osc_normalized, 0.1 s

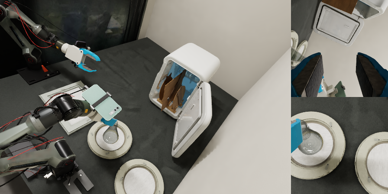R 211 -269 189, 58 24 -78, 38 -93 0, 90. L 269 46 233, 55 -84 -1, 36 22 91, 52. Camera -44 -707 863, 52 50 -69, 83 -50 27

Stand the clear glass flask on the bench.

[0.026, -0.038, -0.034, -0.001, 0.000, -0.040, -0.14, 0.000, 0.000, 0.000, 0.000, 0.000, 0.000, 0.36]
